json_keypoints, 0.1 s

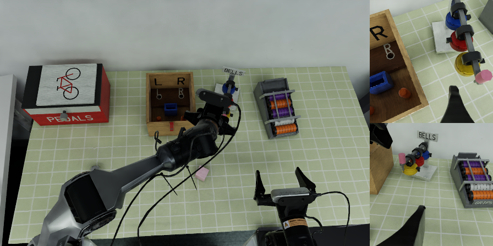R 173 -297 176, 95 0 -30, 2 -100 8, 100. L 350 -136 179, 61 -28 -74, -41 -91 1, 39. Camera -1 -7 909, 41 -6 -91, -5 -100 4
{"right": {"points": [58.3, -296.6, 211.8, 171.5, -236.6, 171.4, 174.3, -356.6, 180.8]}, "left": {"points": [276.3, -102.9, 267.2, 338.1, -163.3, 178.9, 361.9, -109.5, 178.4]}}

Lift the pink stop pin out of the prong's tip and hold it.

{"right": {"points": [58.4, -296.6, 211.9, 171.5, -236.7, 171.4, 174.4, -356.6, 180.9]}, "left": {"points": [272.9, -114.0, 259.6, 334.7, -177.6, 173.5, 360.7, -123.8, 173.1]}}
